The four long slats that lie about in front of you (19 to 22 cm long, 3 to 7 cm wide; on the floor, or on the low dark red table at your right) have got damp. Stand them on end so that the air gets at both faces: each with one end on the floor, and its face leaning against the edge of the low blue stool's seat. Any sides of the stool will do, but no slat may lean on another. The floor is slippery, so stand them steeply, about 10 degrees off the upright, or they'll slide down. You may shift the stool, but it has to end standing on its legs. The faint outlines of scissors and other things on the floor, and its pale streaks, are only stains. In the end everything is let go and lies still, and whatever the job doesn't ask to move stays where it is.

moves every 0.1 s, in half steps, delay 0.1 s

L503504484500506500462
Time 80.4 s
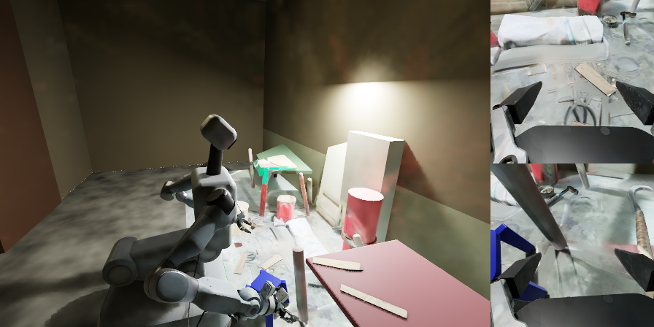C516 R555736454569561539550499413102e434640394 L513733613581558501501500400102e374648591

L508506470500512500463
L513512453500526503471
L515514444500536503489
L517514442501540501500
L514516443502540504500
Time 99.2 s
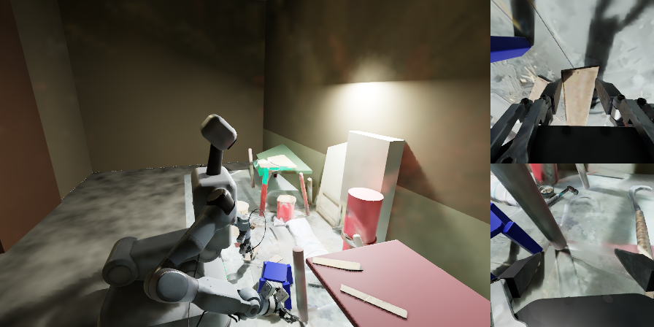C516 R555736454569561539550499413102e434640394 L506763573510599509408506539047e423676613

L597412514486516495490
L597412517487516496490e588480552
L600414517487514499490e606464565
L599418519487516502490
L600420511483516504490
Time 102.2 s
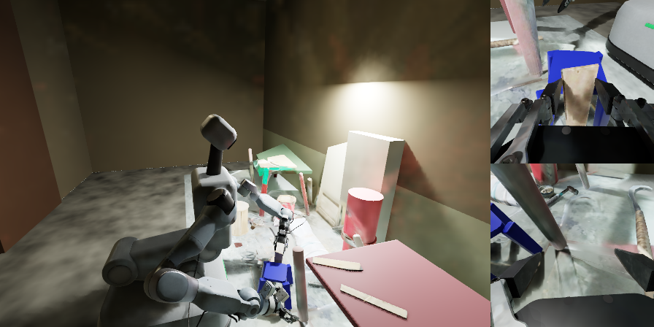C516 R555736454569561539550499413102e434640394 L551735547474542413404493526047e498654618

L495512490496496504490e507500493
L495512490496496504490e508498494
L496510499
L499506501
hold
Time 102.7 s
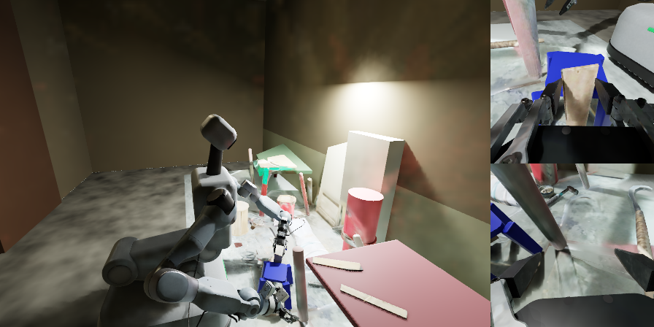C516 R555736454569561539550499413102e434640394 L550737545475539411403492524047e499655617

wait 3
L499506499
L498510496
L497510497
L500506500
L500506503
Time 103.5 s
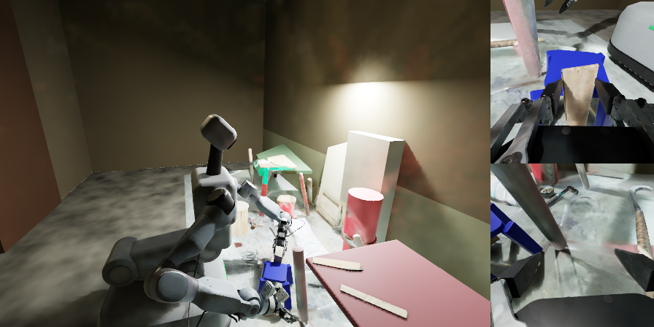C516 R555736454569561539550499413102e434640394 L550739544475539411403492523047e499656616

L500506500
L500504500
L500504500e510492498
L500504500e510492498
L499508504
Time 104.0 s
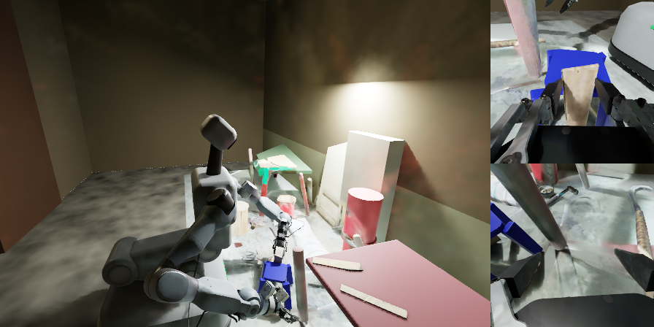C516 R555736454569561539550499413102e434640394 L550740544475538411403492523047e500656615

L501504501
L500500500
hold
hold
hold
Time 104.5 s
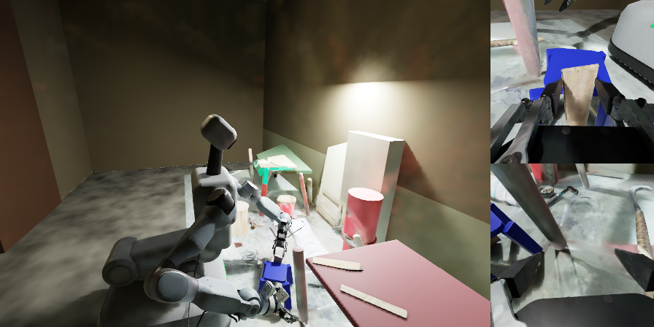C516 R555736454569561539550499413102e434640394 L550740544475538411403492523047e500655615

hold
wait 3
L501500501500500500527
L502500504501500499527
L501498514509502492524
L500496524516502488508
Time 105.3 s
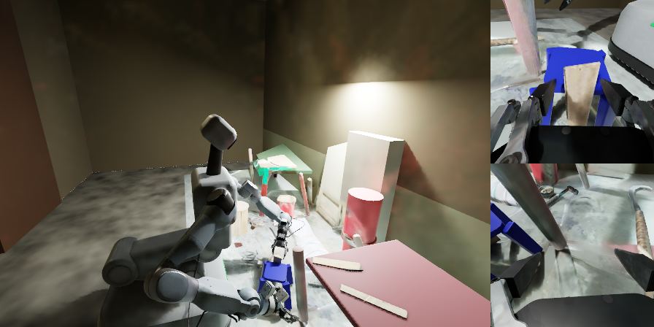C516 R555736454569561539550499413102e434640394 L550741545476541412403492523068e500654616

L495500530522504482500
L487510529526506477500
L483516528527506479500
L482518524529506480500
L481522521529506480500
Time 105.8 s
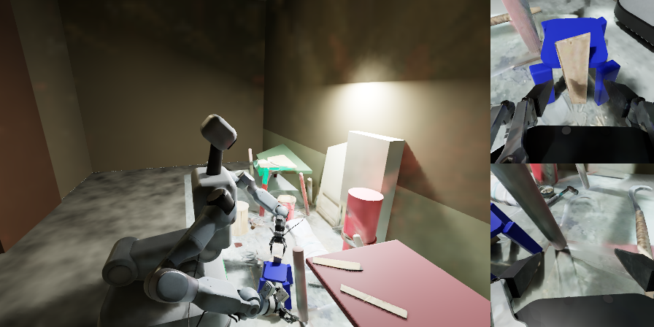C516 R555736454569561539550499413102e434640394 L550745555483564425403503524072e494643629

L481522521527506479500
L480526520529506480500
L480526520530506481500
L478526515529508483500
L478526518529508483500e480494514
